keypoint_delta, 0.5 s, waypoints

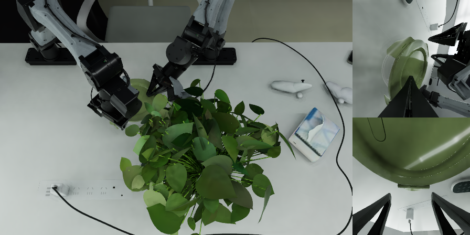R -196 743 373, -14 99 -9, 83 7 -55, 79. L -81 742 472, -69 58 -42, -53 -81 -25, 0. Camera 834, 1 89 46, 100 -1 0

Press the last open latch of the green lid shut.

R498495507507507491512493482 L460498533503492489501492489
